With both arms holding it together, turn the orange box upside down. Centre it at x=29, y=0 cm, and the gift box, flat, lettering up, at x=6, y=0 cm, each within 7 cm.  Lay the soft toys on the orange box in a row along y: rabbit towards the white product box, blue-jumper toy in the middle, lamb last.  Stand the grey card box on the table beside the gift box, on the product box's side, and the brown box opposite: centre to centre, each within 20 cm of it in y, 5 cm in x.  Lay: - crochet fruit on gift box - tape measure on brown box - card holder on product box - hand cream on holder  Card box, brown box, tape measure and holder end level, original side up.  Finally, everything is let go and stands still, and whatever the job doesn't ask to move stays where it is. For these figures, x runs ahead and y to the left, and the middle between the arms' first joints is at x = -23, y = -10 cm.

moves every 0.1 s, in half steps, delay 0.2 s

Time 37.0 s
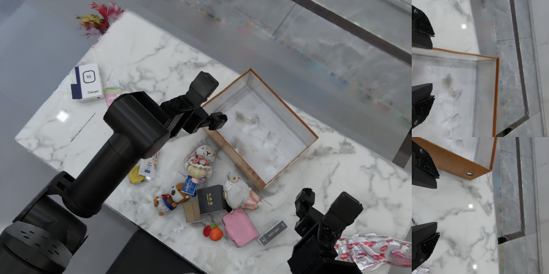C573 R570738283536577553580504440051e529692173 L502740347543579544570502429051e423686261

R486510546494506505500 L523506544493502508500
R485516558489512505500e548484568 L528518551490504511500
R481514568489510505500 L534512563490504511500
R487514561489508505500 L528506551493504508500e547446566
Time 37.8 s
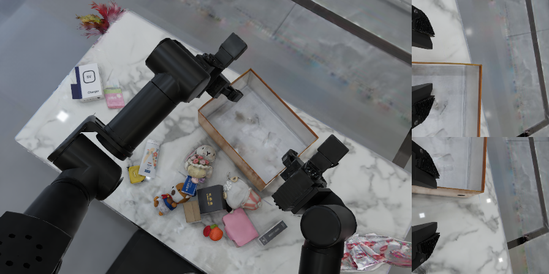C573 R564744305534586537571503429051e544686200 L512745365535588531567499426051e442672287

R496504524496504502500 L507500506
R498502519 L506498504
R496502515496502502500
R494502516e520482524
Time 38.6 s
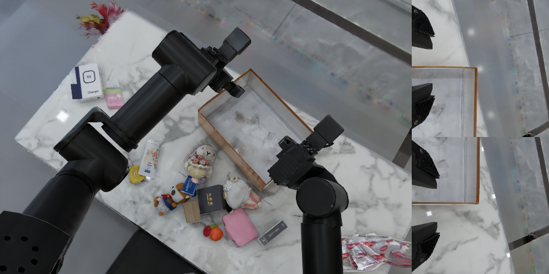C573 R562746313534589531567501426051e549679211 L513746368534589530566500425051e445668290

Re515492504
R505498502
hold
hold
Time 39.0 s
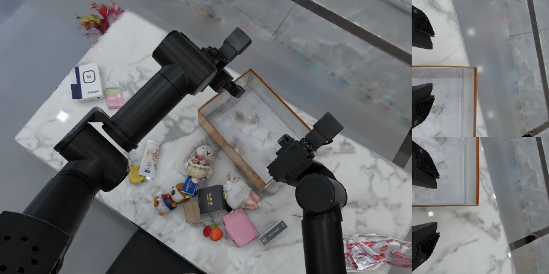C573 R561746314533589530566501425051e551677213 L514746368534589530566500425051e445668290

hold
R504516503499502498493 L507518506500502500493
R507536506500504500493 L514534511500504500493
R512548507500504500495 L517544512499502503495
R518548509e511480524 L517546516
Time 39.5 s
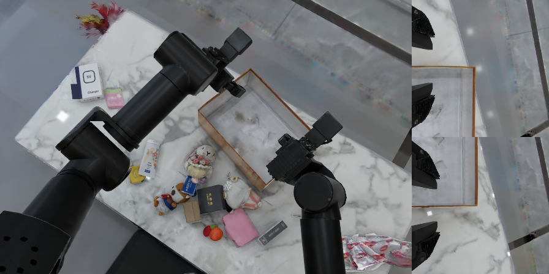C573 R562748315534589530566501425048e551677214 L515748369535589530565500424048e447667291

R516540510e513476527 L517540512
R522534509 L512536512
R513520505497500499460 L508518507500500500460
R504506500497500499460 L501502502500500500460e502494504
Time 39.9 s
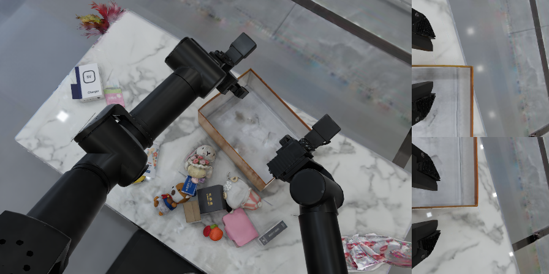C573 R565757317534589530565501424045e552674218 L518757371534589530565500424045e456663292

R503498501500500500465 L499498503500500500464
R498500501500498500484 L495500504500500500482
hold
hold
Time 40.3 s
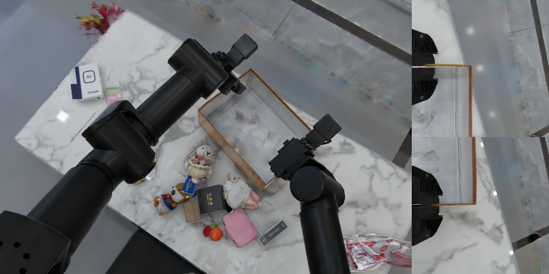C573 R566759317534589529565500424003e552672220 L519759372534589529565500424004e459660293

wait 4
R516478510505500496498 L513476509503498496498
R531454523507500492498 L526454518507498492498
R535436528516498482498 L526438518516496482498
R531430528523494474498 L518434514522494472498
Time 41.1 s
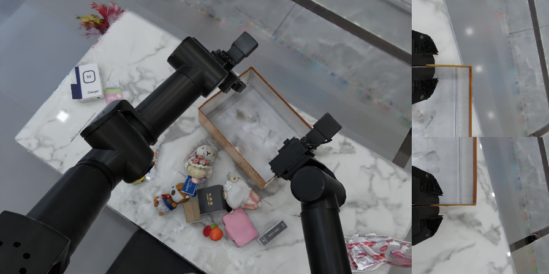C573 R567756319535588531566500425003e553672219 L520756373535588531565500424003e457662293

R518448520526490475498e531512463 L499452503524492471498
R515460517524490475498e529508468 L492464497523490474498
R514464516525488473498 L489468492523488474498
R510464515526488475498 L487470491524486475498
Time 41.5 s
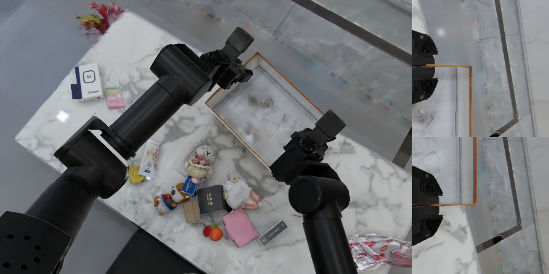C573 R573743325548574547569500428003e558674214 L523743377549574547569501427003e443672286

R505474506525488477498 L482480480524486475498
R504474505526488476498 L480480476524486475498e446536433
R500480496527488478498 L477484469525488477498e450530433
R498482492526490479498 L475486465527488478498
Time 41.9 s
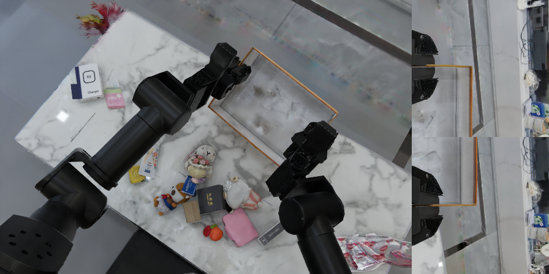C573 R575735328555553564576500435003e561676207 L521735376555553564575500434003e432682272

R493488486526490481498 L472494460528488480498
R493490481528490480498 L473494457528490480498
R489504472526492481498 L473510453525492482498
R485516469525494484498 L472520451525492482498
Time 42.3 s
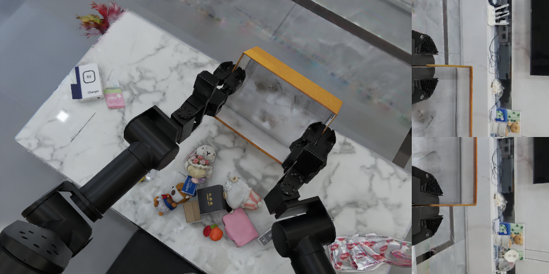C573 R575730327556529578581500442003e559680201 L517730370557528577581500441003e425688259

R484532466524496484498 L474534455524494484498e519506484
R484540466520498486498 L476544458521496488498e537502509
R483534459512502492509 L479536459513500494509
R481524456506502495500 L479524457505500497500
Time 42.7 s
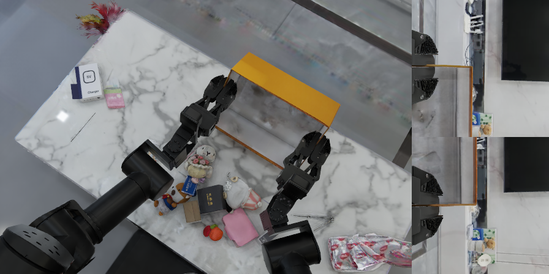C573 R571733322554505584584500446003e551684200 L511733361555505583584499445003e427690252

R477516456 L474518455
R473520453 L471522452
R481516469 L480516467e472498498
R483516473 L482516475e476496505
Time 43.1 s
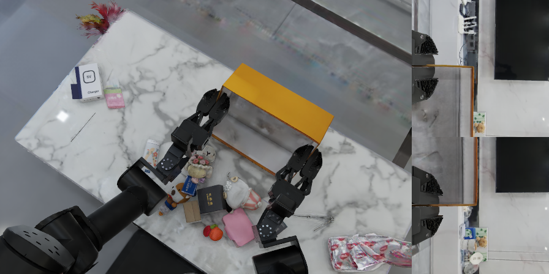C573 R567736313554499584584499446003e542686200 L507737353555499584584499445003e428690250

R483516473 L484514475
R482520471 L483516473
R486516480 L486514480
R488514484 L489512485
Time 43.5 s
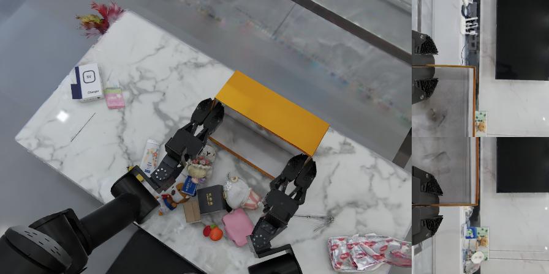C573 R563738308554499584584499446003e542687197 L503739348555500584584499445003e424690249

R489512485 L490512487
R490512483 L489512485e493498508
R490512485 L491512486e491498509
R491512486 L492510488
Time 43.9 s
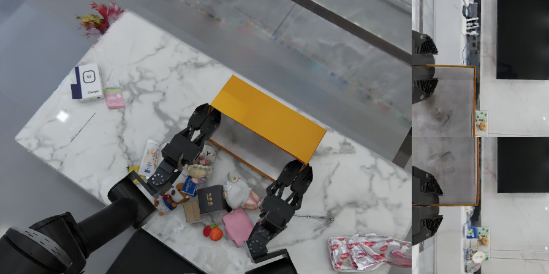C573 R562740305554499584584499446003e541688196 L501741345555500584584499445003e423690248

R491512486 L492510488
R492510488 L493508490
R495508494 L496506495
R498506496 L497504499
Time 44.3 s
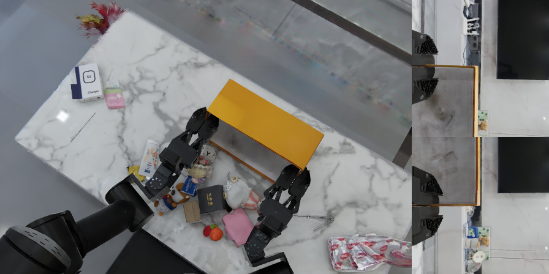C573 R560742303554499584584499446003e540688195 L500742343555500584584499445003e422690248

R498504496
R498504496
R498504496
R498504496
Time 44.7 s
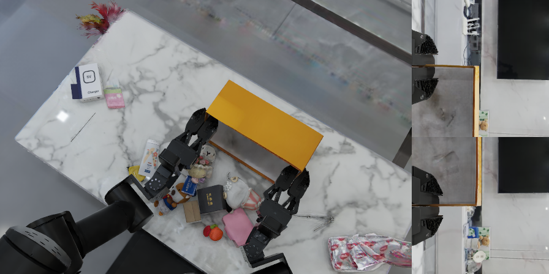C573 R560742303554499584584499446003e539688195 L500742342555500583583500445003e422690248

R498504496
R498504496
R499504498
hold
hold
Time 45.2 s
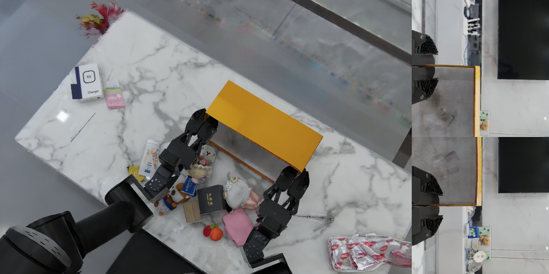C573 R560742303554499584584499446003e539688195 L499743342555500584584500445003e422690248

R499502498498500501527 L500500500500500500527
R499502498498502501527 L500500500500500500527
R500498500501502502521 L500498500500500500521
R499498503501500502509 L500498500500500500509
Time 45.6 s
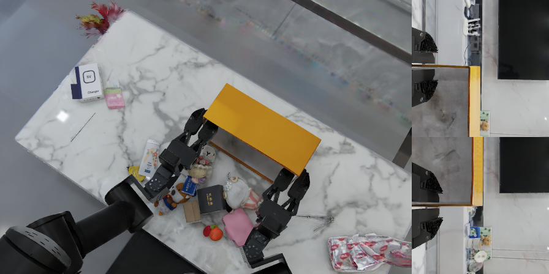C573 R560743303555500584584499445015e540688195 L499743342555500584584500445014e422690248

hold
hold
hold
hold
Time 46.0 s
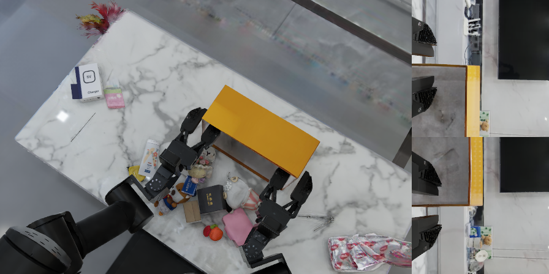C573 R560743303555500584584500445030e540688193 L500743342555500584584500445029e421690247

R484494476 L484494475
R468490451 L468490451
R458490438 L456494439
R459486437498496501500 L452492441499504503500
R466486443 L456492448
R499488456488486499500 L452494487498512514500
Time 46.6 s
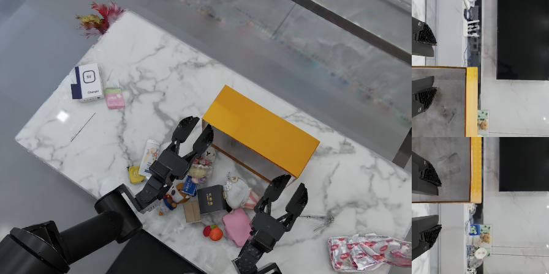C573 R555741293555500583583499445030e547689184 L493740333555500584584500445029e412688243

R531490468479476497500 L452492520496522524500
R559486474477474493500 L447488547497526526500
R549478488478472495500 L456490547497528526500
R548488504477474493476e580444462 L474498552497526526477
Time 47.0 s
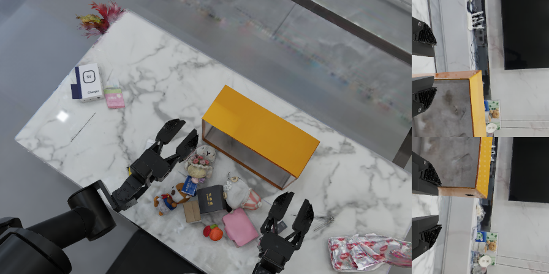C573 R558740283546510588589490455030e562684171 L483739332564509577576508436029e396680245

R544496519477474493476e561450480 L492504553497524526477
R540502538477474493483 L515508555497524526483
R544506550478474491500 L528512555497526526495
R539508559479476492500 L535514556499526525500
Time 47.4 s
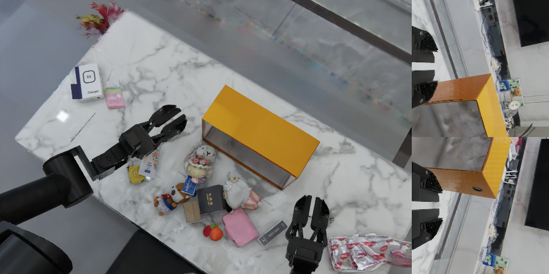C573 R567742284528527592595480477008e578673165 L479741342574525563560519422008e387671258

R542512555476476491500 L533516560499526525500
R543512557476474491500 L536516558497526526500
R546514556476476491500 L535516561497524526500
R534514548476476491500 L534514548499526525500
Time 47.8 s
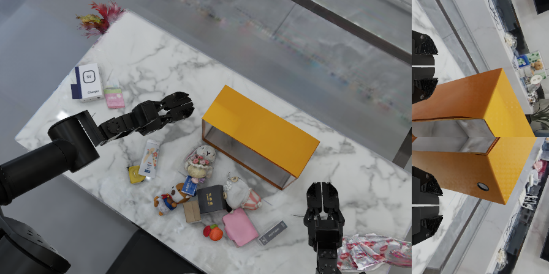C573 R574746294511543590597474501003e586666171 L485746352578542546538526412002e392668270

R523514540476476491500 L531516534499526525500
R513512527475476490500e508486540 L525512519497526526500
R507510519475474490500e507484539 L518510509497526526500
R501506515477476493500 L515510504497526526500
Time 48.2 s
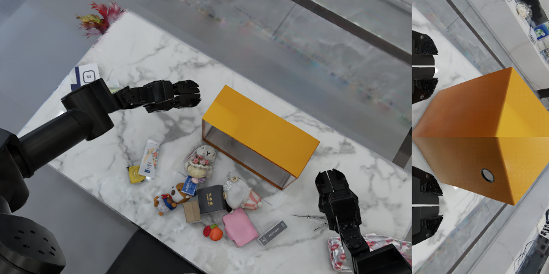C573 R579750302498559581593471524002e589662181 L490751360575559530515529406002e401668280

R503504516476476491500 L514512498497524526500
R496510511476474491500 L516508497497526526500
R495506513476474491500 L515508495497526526500
R496508511474476492500 L516506497497526526500
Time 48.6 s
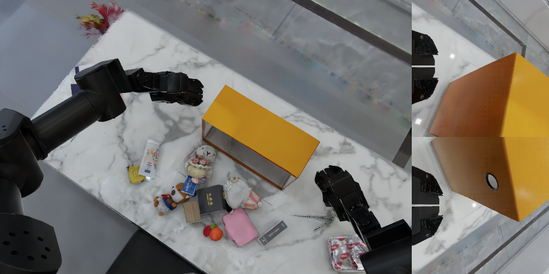C573 R578753303486574566584474547002e590658190 L492754360566574515491527404002e408665288

R495504513476476491500 L516508492497526526500
R495504513475476490500 L521504492497526526500
R495502513478478491500 L521502492496524524500
R499498512486486493500 L518498496498516514500
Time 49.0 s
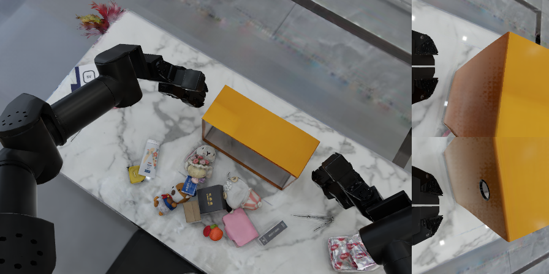C573 R575756304479586547573481566002e589654201 L494756358552586501468520407002e418663293

R502498508488488494500 L514498496499514512500
R497500508484484494500 L509500491497516517500
R493496512486484493500 L516496492499516516500
R499496512488486494500 L517496494500514513500
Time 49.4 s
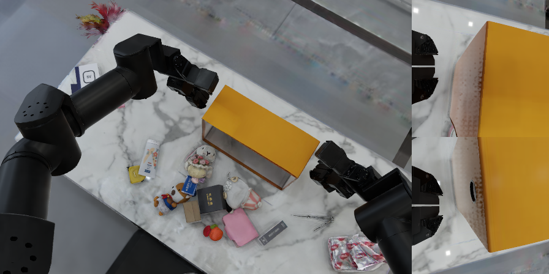C573 R573757305477592533563488577002e585652211 L496757357540591493455513412002e427661297

R502500508487488495500 L511500495497514512500
R503498507494494496500 L509498496497508508500
R505496506 L506496499
R507498501
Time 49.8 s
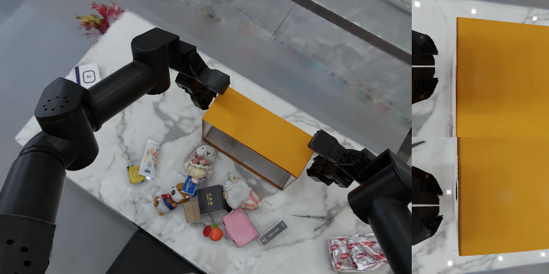C573 R571756307477595522555494583002e579650219 L498756355530595489446507416002e435659299

R504498503
R504498503
R504498503
R504498503
R504498503
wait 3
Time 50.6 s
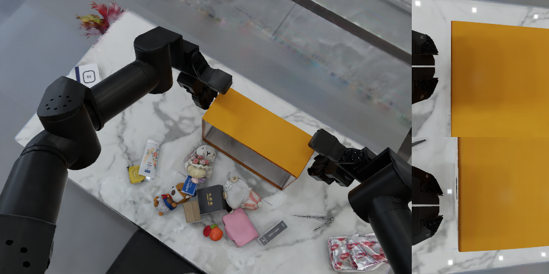C573 R572756307478595522555494583002e579650220 L498756355529595488445507417002e436659299

hold
R486500513 L518500496
R473500528 L535500490
R466500527 L539500484
R474500519 L530500484
R483500510 L518500487
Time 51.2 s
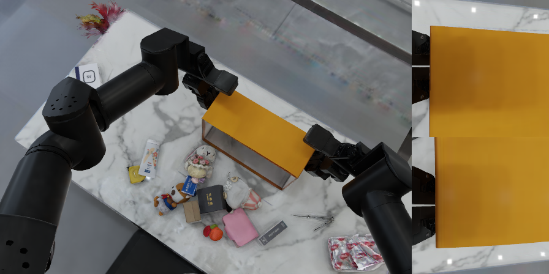C573 R569756311478595522555493583002e576650223 L502756354529595488445506416002e438659299

R481498507 L516500488
R479478508505498502500 L517480490503504492500
R477458508510498498500 L516460492506502490500
R478446515523496492500 L516452497518502483500
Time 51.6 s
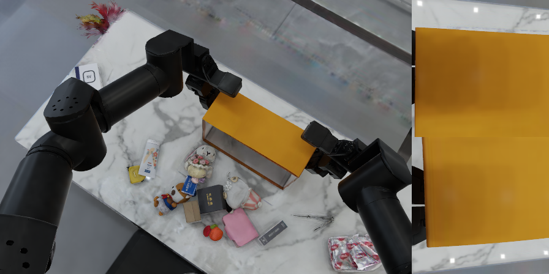C573 R569756311480595522556492583002e575650224 L503756353528595490446507416002e436659298

R477448517531494485500 L517454499529502477500
R474454510533494485500 L513460494531502477500
R473454513534494484500e530510451 L512462497530502475500
R474460510533496485500e520518453 L514464496530502475500
